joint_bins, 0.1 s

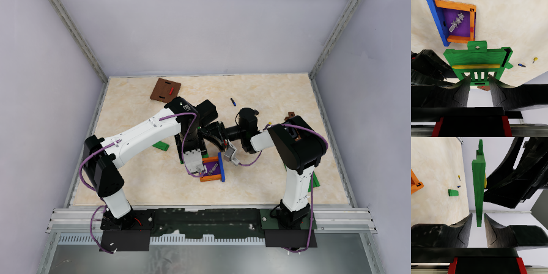R joints 26 113 45 59 -79 -99, 302 18 148, -26 97 -1, 1 2 100, 29. L joints -51 104 95 -81 -1 115, 252 59 160, 0 0 -100, -25 97 0, 44. Camera -108 -19 862, 48 3 -88, 0 -100 -3

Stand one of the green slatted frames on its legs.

128 128 128 128 128 128 86 128 128 128 128 128 128 92
